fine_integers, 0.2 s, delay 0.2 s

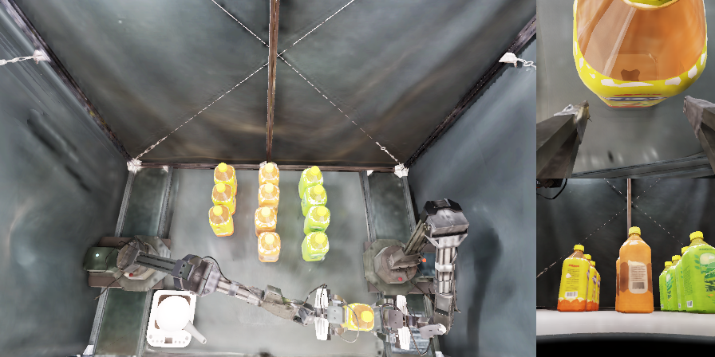R -185 -357 122, 6 64 -77, 99 -10 -1, 68. L -175 -263 111, -5 -87 -50, 100 -7 1, 69. Camera -214 13 1251, 43 -1 -90, 1 -100 2
-18538,-35728,12166,-19233,-17283,-6899,6775,-17501,-26284,11125,16434,15270,-9433,6860

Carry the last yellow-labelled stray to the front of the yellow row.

-18348,-35373,11902,-19376,-17198,-6923,6854,-17300,-26306,10528,16465,15401,-9426,6860
